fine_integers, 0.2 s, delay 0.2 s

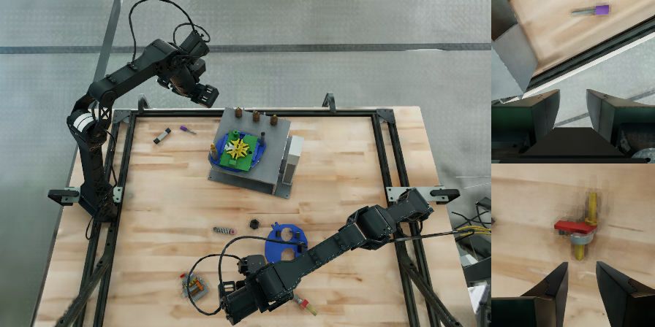R -236 17 57, 2 23 -97, 12 -97 -23, 22. L 334 187 158, 20 -15 -97, 51 86 -3, 27. Camera -310 19 1023, 43 1 -90, 0 -100 -1
-23617,1730,5745,-29014,-1746,-550,2173,33400,18710,15768,7566,28076,-1342,2687

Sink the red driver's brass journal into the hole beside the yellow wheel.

-23668,2146,3801,-28981,-1755,-430,2086,33404,18719,15755,7564,28078,-1341,2705
